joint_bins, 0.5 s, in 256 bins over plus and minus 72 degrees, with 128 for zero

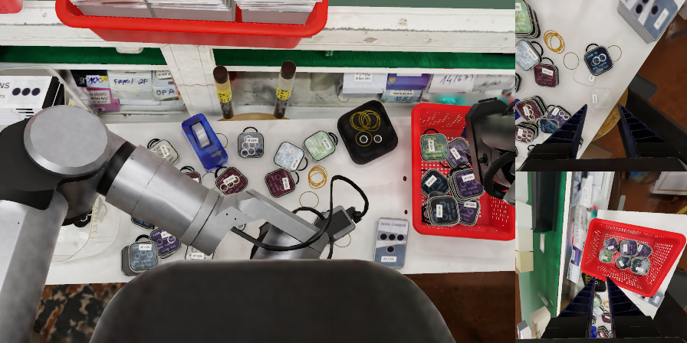R joints -34 -96 43 -133 -60 64 49, 328 -346 172, 33 -16 -93, -93 -20 -30, 23. L joints -80 14 -94 -110 54 74 27, 167 -78 50, 8 -15 -98, -86 -51 1, 61. Camera 148 -20 887, 19 0 -98, -2 -100 0

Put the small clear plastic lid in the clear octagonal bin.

128 128 128 128 128 128 128 59 131 128 125 132 125 125 130 151
